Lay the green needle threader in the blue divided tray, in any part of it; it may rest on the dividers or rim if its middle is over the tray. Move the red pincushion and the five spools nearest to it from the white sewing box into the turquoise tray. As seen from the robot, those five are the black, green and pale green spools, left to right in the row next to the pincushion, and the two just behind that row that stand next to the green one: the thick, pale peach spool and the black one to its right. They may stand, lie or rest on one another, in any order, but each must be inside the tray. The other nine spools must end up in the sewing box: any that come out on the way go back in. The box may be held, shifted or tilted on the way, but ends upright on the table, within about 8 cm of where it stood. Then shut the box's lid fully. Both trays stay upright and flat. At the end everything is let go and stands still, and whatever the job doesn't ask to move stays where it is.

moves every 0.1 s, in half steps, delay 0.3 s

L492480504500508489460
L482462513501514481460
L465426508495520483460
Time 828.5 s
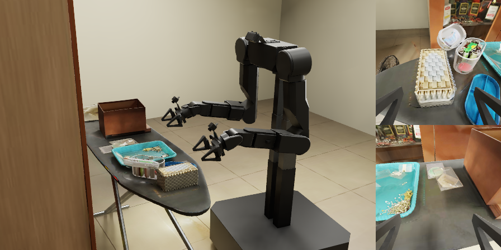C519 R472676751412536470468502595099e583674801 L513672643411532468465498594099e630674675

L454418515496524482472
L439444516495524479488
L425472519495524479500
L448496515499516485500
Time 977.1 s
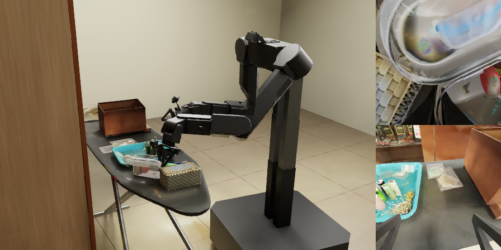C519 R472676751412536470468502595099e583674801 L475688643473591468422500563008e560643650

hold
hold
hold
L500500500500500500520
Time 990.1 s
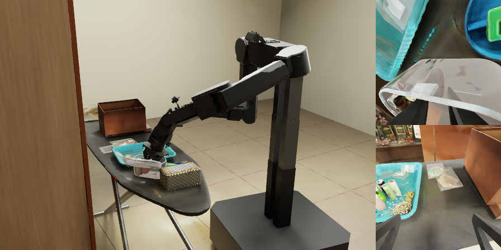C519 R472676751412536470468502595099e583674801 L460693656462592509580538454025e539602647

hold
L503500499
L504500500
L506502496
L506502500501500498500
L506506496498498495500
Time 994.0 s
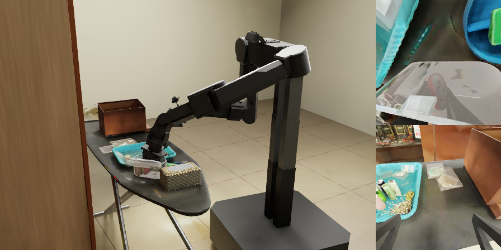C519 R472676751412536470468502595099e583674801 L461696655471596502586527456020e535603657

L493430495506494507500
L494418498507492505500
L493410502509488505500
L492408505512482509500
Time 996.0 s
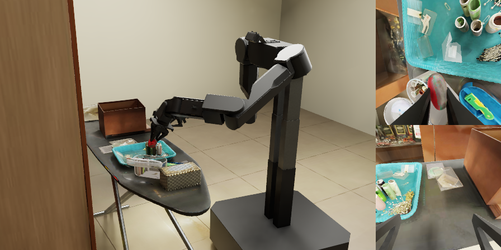C519 R472676751412536470468502595099e583674801 L464673680454589499580542543020e551620639

L502542530507492498500
L499550515504498495500
L500552496500498494500
L502548490498498495500
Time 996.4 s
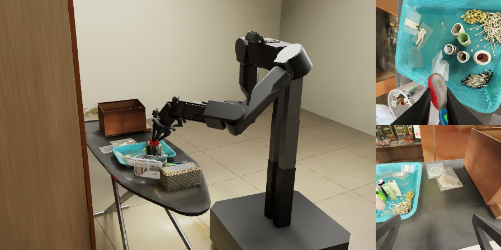C519 R472676751412536470468502595099e583674801 L465678691452587501572539558020e552629645

L503542497498500495500
L501532503
L499522502499500497500
L501516498
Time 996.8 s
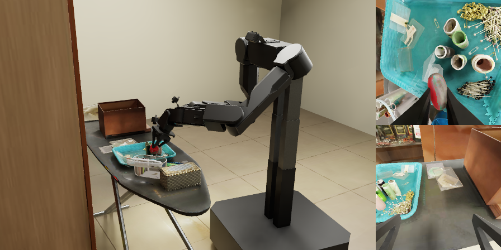C519 R472676751412536470468502595099e583674801 L464686691454589501572537559020e551631648

L500516500
L502516501
L502518501
L502518501
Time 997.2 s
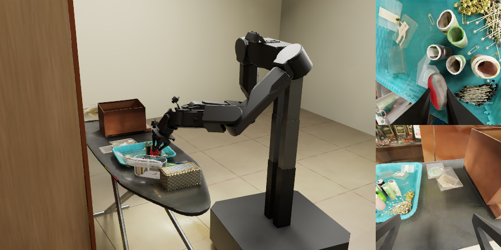C519 R472676751412536470468502595099e583674801 L464691691455589501572536559020e551632650

L502514501
L501506503
hold
hold
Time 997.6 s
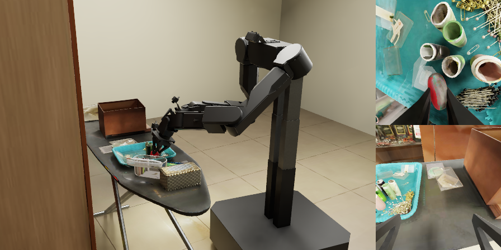C519 R472676751412536470468502595099e583674801 L465694691455589501573536559020e551632650

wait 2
L498500499500500500515
L498500499500500500515
L498500499500500500510
hold
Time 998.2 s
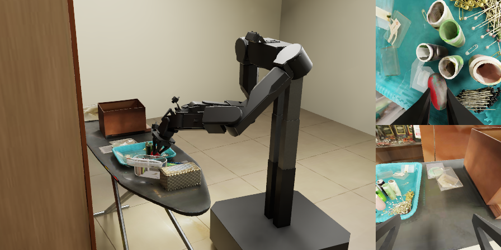C519 R472676751412536470468502595099e583674801 L465694691455590501573535559022e551632651

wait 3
L501480498499498502500
L504462500499496504500
L505430504501492515500
L508412501502486524500
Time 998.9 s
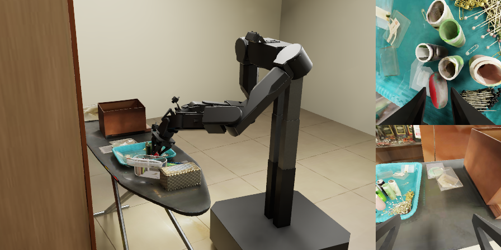C519 R472676751412536470468502595099e583674801 L465695691456590500573535559034e551633651

L509418476501484526495
L508430462502484524495
L499450440501486522494
L493468427502490518500
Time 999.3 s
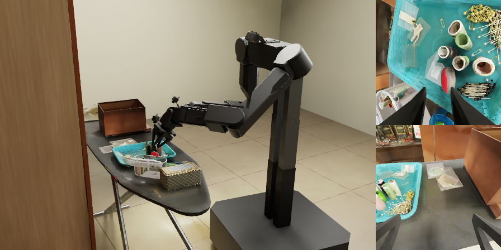C519 R472676751412536470468502595099e583674801 L465682691447585494563544564033e553633647

L494484423500488513500
L493486421498486512500
L492484424500488513500
L492484423500488513500
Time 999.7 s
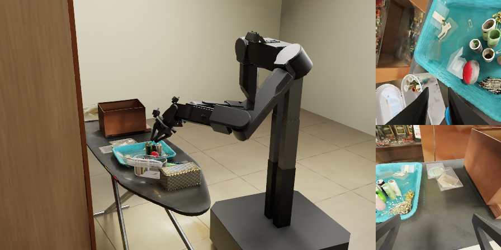C519 R472676751412536470468502595099e583674801 L463673680437576488551552568026e558634641

L493486414500486513500
L491486414500486513500
L491488414498486510500
L491488409498484510500e520502482
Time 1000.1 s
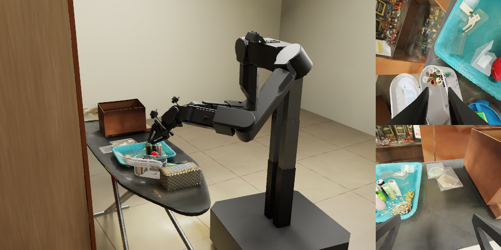C519 R472676751412536470468502595099e583674801 L461670668430570484541557571026e562633636

L489482409498484512500e519502484
L493488414500484511500
L503502441499490504500
L500504447499492502500
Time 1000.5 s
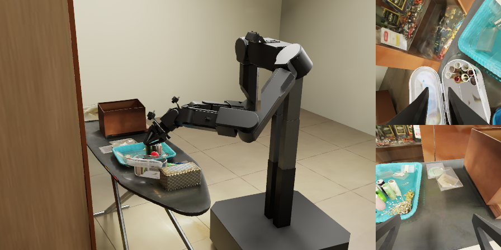C519 R472676751412536470468502595099e583674801 L457666654425563478530562573026e564632632

L495500449500492506500
L496498441498490506500
L499498446499490504500
L500494460499492504500
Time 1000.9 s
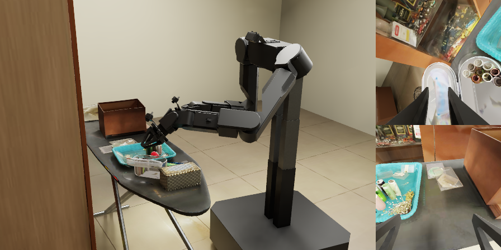C519 R472676751412536470468502595099e583674801 L456665646423559474523563574026e566632631

L499498468
L497502469
L497506467
L496504471
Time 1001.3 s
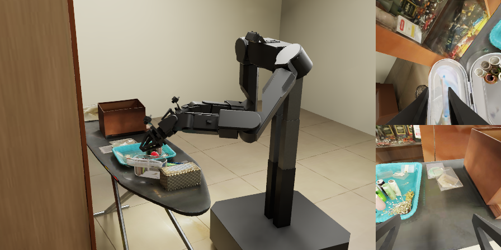C519 R472676751412536470468502595099e583674801 L455666641423557471519564574026e566632631

L494500476
L493500474
L493494478
L495488485
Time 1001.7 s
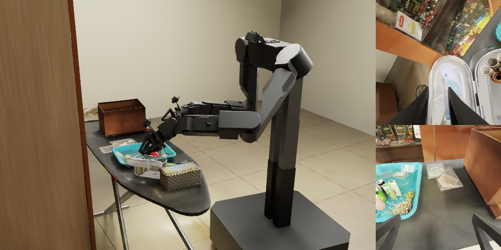C519 R472676751412536470468502595099e583674801 L455669638423557470519564575026e566632631

L492482493
L491480495
L492480493
L493480495
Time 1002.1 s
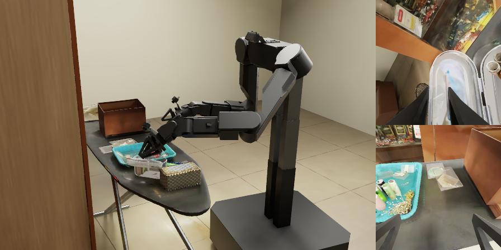C519 R472676751412536470468502595099e583674801 L455671635424557469518564575026e566632631

L496486494
L497492497
L499496497
L499496497
hold
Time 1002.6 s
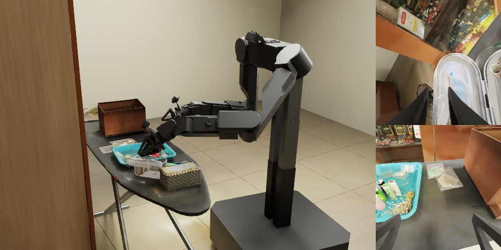C519 R472676751412536470468502595099e583674801 L454669635424557469518564575026e566631631

hold
hold
hold
L500506494
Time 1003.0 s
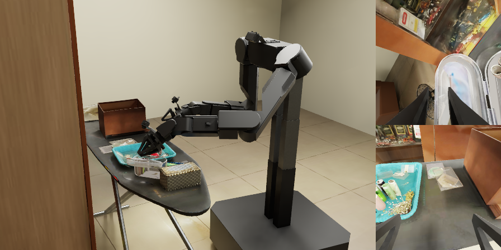C519 R472676751412536470468502595099e583674801 L454669634423556469517564575026e566631631

L498514489
L500514487
L500516487
L498514493
L497516490
L498512495
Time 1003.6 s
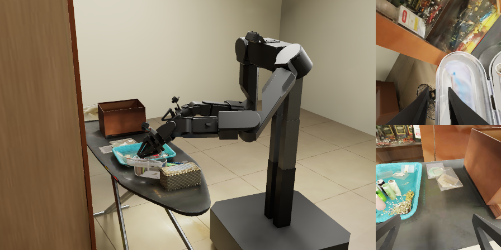C519 R472676751412536470468502595099e583674801 L453670633423556469517564575026e565631631

L499512497
L497512497
L499514497
L500510500501500498495
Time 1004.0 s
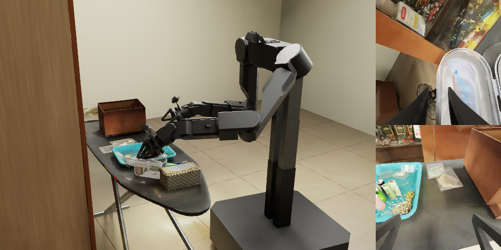C519 R472676751412536470468502595099e583674801 L453672631423556469517564575026e565631631

L499506504501500498495
L499504504501500498494
L499504504500500500494
L499504504500500500494
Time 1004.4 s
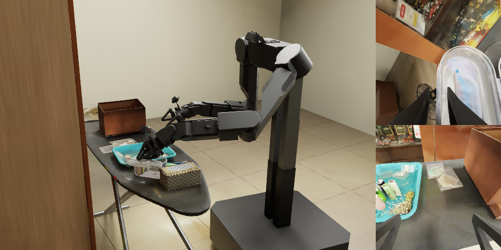C519 R472676751412536470468502595099e583674801 L453673630423556469517564575023e565631631

L500506504501502498494
L501504503501500498495
L500502500500500500495
L500500500500500500495
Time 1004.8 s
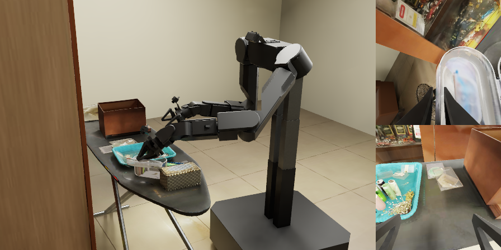C519 R472676751412536470468502595099e583674801 L453673630423556469517564575014e565631631

L500500500500500500495
hold
hold
hold
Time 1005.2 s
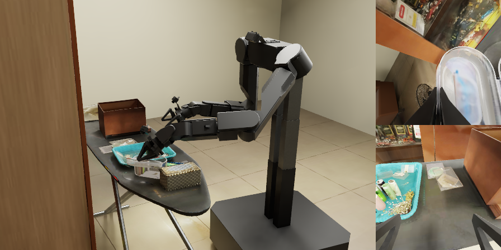C519 R472676751412536470468502595099e583674801 L453673630423556469517564575004e565631631

L501502503500500500507
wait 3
L500498504493500502490
L502492507486500503497
L505488517473502505497
L505482525465504508497
L508488535465504508497
L512498536466504506497
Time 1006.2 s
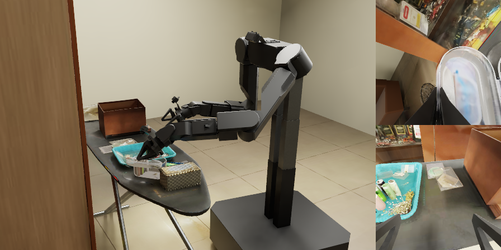C519 R472676751412536470468502595099e583674801 L452671629423552463515571569004e564631631

L511504538466504506497
L511506538466504506497
L513510541466504505498
L513512539466502505498
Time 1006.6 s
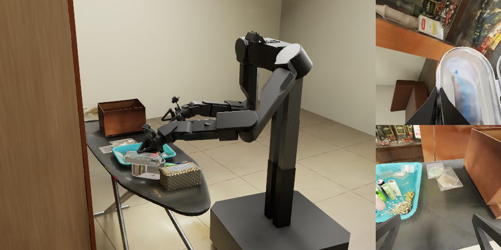C519 R472676751412536470468502595099e583674801 L453665632420534451509588546003e563631633

L514516537466502505498
L513520533464502504498
L515526529464500504498
L516528525464498504498
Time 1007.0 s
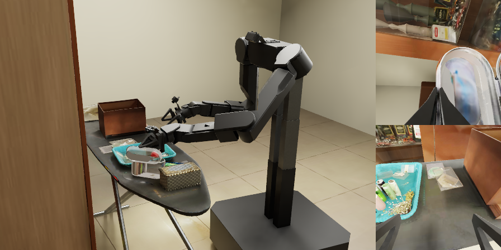C519 R472676751412536470468502595099e583674801 L454662638418513445502598521003e561632636

L516530527463498501498
L516532527463500501498
L514534525464500504498
L516536521464498504498
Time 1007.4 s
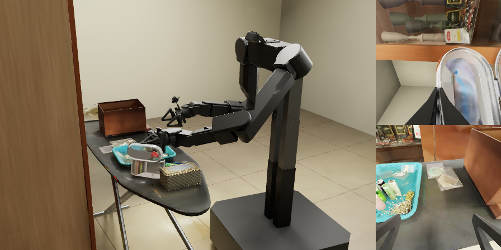C519 R472676751412536470468502595099e583674801 L455661644418492444495600493003e558634641

L513536522463498503498
L514534520463498503498
L512532509477496498522
L510528497493496495522
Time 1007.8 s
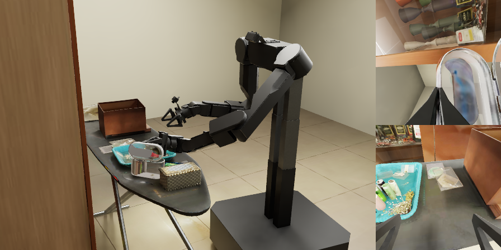C519 R472676751412536470468502595099e583674801 L456662650419472449488594467003e555635646

L510520495500498496517
L510518497
L509516499
L509516499
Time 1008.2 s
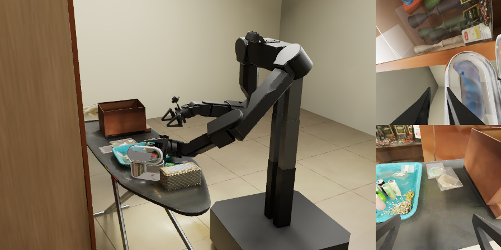C519 R472676751412536470468502595099e583674801 L457664652420464452487588455022e553635651

L508514503
L509504521510500497500
L511496538517500495500
L514478537529504496500
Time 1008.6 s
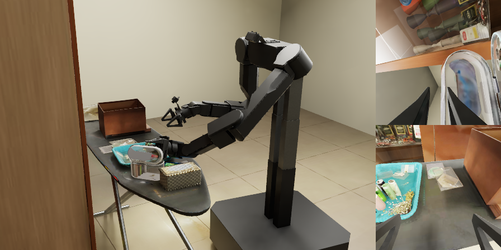C519 R472676751412536470468502595099e583674801 L457665652420465452489588455023e553636651

L516468514536502496500
L517456489536500496500e537500446
L517452483536500496500e539498446
L517454483537500497500
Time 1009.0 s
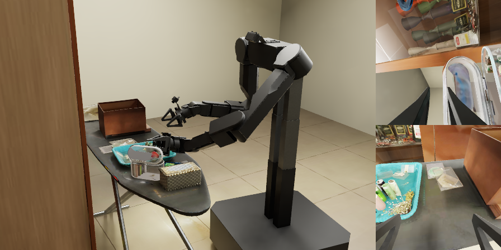C519 R472676751412536470468502595099e583674801 L459665659418476448493594467023e555637648

L516456487531502497500
L508466490516502502500
L502476494505502504500
L498490495
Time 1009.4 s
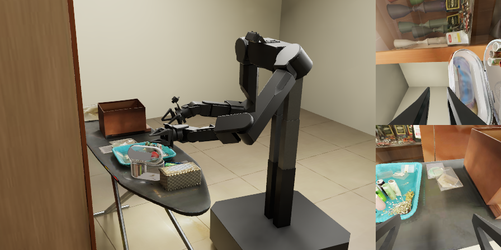C519 R472676751412536470468502595099e583674801 L463659656418494444500600490023e561636639

L498490493
L499490491
L499490491
L499490491
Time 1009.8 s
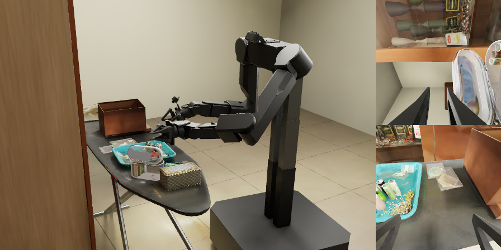C519 R472676751412536470468502595099e583674801 L464657656417497444499600495023e563635637

L498494493
L497494497
hold
hold
L489498483511498498500
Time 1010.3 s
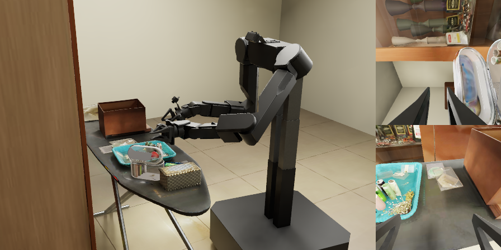C519 R472676751412536470468502595099e583674801 L464656655417496444499600495023e563635636

L478498466523498496500
L472492449529498496500
L467490439530496494500
L469490429528494493500
L469494433530494494500
L477504447524494494500
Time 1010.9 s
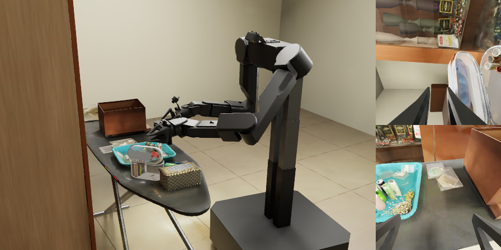C519 R472676751412536470468502595099e583674801 L460657651416511446504599515023e564634635

L483510460519494494500
L492518486512496496500
L498520506507498498500
L505526527511498498500
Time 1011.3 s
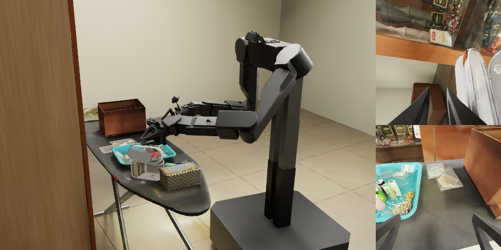C519 R472676751412536470468502595099e583674801 L455658641418526449508593535023e564632633

L508532541517498494500
L511546562522502491500
L513554569526504493500
L512550554517504494500
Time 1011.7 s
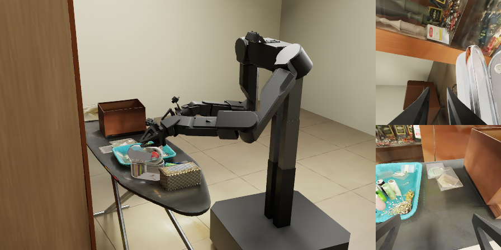C519 R472676751412536470468502595099e583674801 L455659640420530448508591541023e564633634

L513554541514502492500
L513552528515500493500
L511552528515500493500
L509544521509500493500
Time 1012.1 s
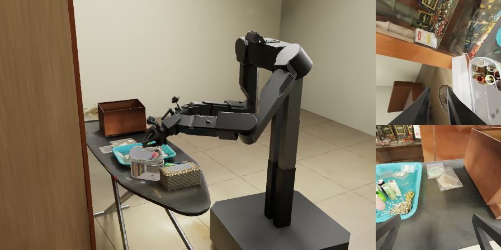C519 R472676751412536470468502595099e583674801 L456664649420538454510585552023e564636637

L508540514505498493500
L507538511504498495500
L506542513504498495500
L508538512504498495500
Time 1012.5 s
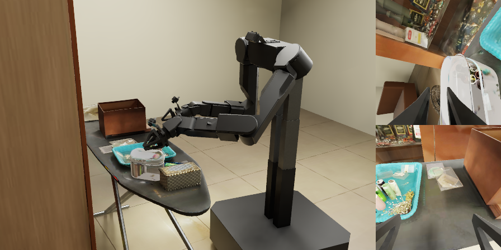C519 R472676751412536470468502595099e583674801 L457669652420543457512581558023e565639639

L507536509504500495500
L506536507
L508540507502498494500
L508540507502498494500
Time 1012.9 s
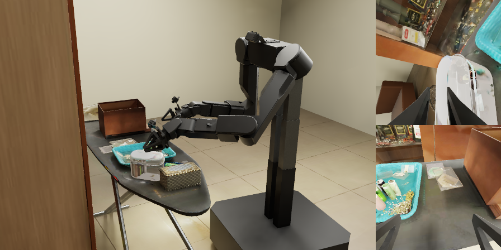C519 R472676751412536470468502595099e583674801 L457671653420543458512580559023e565640640

L507534509
L508528507
L506524507
L506524507
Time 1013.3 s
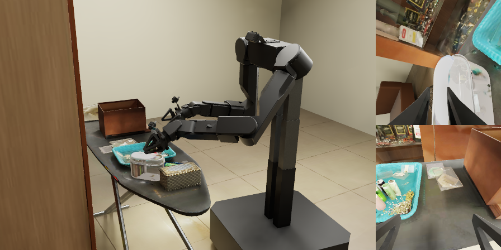C519 R472676751412536470468502595099e583674801 L457674653420544458512579560023e565640640

L506522507e504514512
L506522507
L507522505
L507518505
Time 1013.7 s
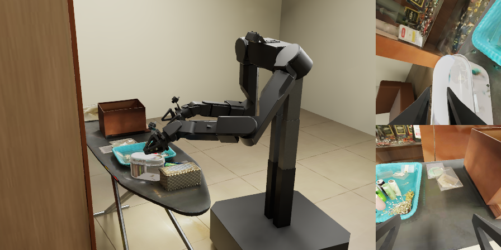C519 R472676751412536470468502595099e583674801 L457674653420544458512579560023e565641641

L507520505
L509500505
L512482507
L530464517500502496500
L540446525501502498500
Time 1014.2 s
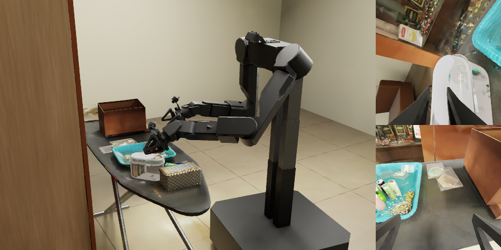C519 R472676751412536470468502595099e583674801 L457674653421544458511579561023e565642641

L548438531502504501500
L552442538503506499500
L549452540503506499500
L544456531
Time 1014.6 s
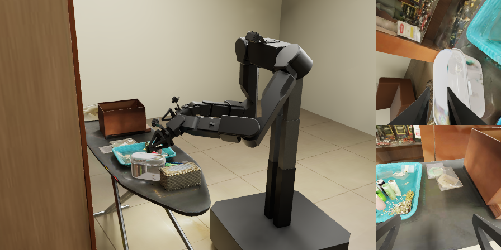C519 R472676751412536470468502595099e583674801 L463670657425549456515578561023e568642639

L539464527502504501500
L535470521
L527472519500504500500
L523476513
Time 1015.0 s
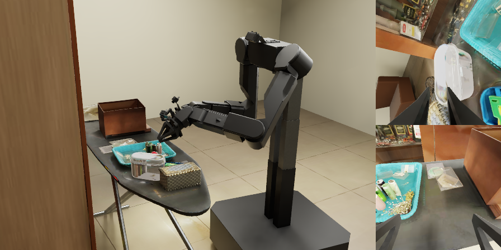C519 R472676751412536470468502595099e583674801 L473664663426552458518576562023e572643636

L517478511
L516482508500504500500e511508500
L516484508e511508500
L513480505
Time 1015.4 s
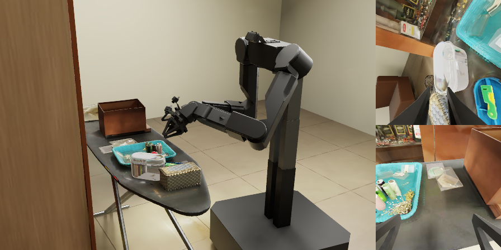C519 R472676751412536470468502595099e583674801 L478660666426553458519576563023e573643635

L510474508
L511476506499500502500
L508480503
L502484501
